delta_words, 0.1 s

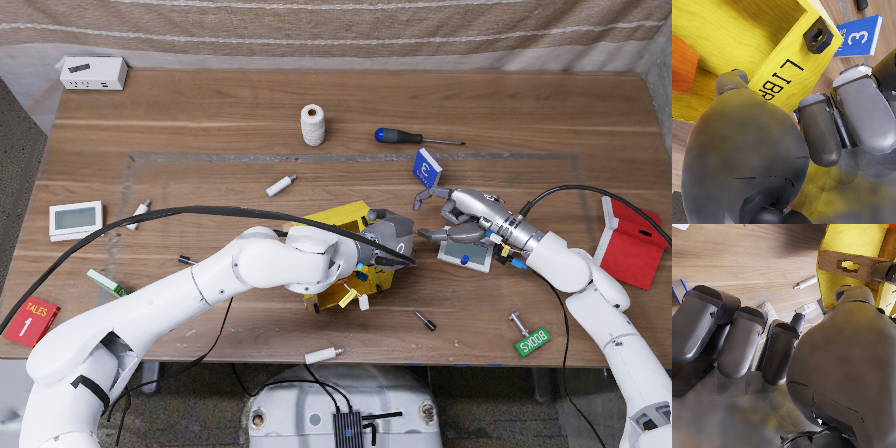R 165 922 442, -87 49 -10, 8 -6 -100, 42, tips -37 -140 235, -36 -189 235, -14 -149 134, 6 -152 126, 27 -156 120. L 80 913 384, -18 82 55, 95 1 30, 63, tips -49 132 235, -52 207 235, -9 137 133, 10 139 129, 36 142 125. Camera 1037, 0 90 43, 100 0 0

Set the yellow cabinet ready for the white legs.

R left 10 down 9 near 18 tipaway 3 ccw 6 tipright 7 close 1 L left 5 down 5 away 5 tipnear 8 tipright 2 close 43t500500500i500500500
